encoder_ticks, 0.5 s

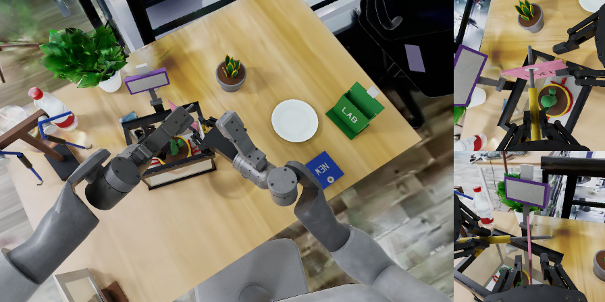R joints 14 7 -36 -111 18 43 -7, 488 96 294, 76 59 -26, 61 -79 0, 26. L joints 68 115 -66 -119 -76 47 3, 480 181 298, 60 -27 -76, -74 -56 -39, 12. Camera 177 83 1025, 31 -6 -95, -18 -98 0
2202,2127,1638,788,2250,2536,1972,26,2827,3359,1292,692,1179,2587,2083,12

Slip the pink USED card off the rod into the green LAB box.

2229,2133,1618,814,2280,2521,1949,26,2827,3359,1292,692,1179,2587,2083,0
